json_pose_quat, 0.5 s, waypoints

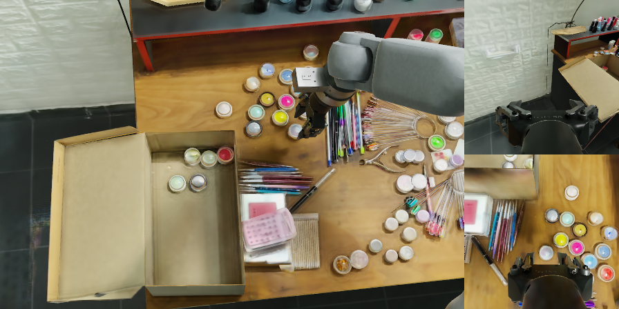R 519 -164 45, 2 24 -97, 99 -10 0, 48. L 296 595 266, 72 -37 -59, -46 -89 -1, 102. Camera 94 63 1201, 32 -6 -95, -18 -98 0
{"right": {"position": [0.519, -0.164, 0.045], "rotation": [0.080, -0.737, -0.665, -0.088], "gripper": 0.048}, "left": {"position": [0.296, 0.595, 0.266], "rotation": [0.105, 0.864, -0.214, 0.442], "gripper": 0.102}}

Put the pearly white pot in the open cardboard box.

{"right": {"position": [0.520, -0.164, 0.016], "rotation": [0.080, -0.736, -0.666, -0.089]}}
